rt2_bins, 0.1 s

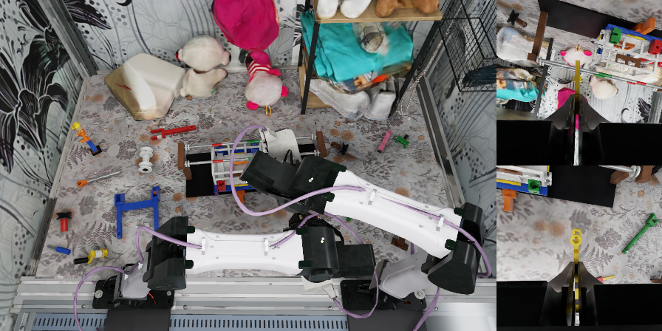R 198 -81 213, 64 -1 -77, 22 -96 19, 4. L 143 -99 187, 63 -1 -78, -22 96 -19, 5. Camera -157 -10 963, 49 3 -87, 1 -100 -3

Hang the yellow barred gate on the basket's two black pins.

0 128 128 129 128 128 128 255 128 128 127 126 129 128 192
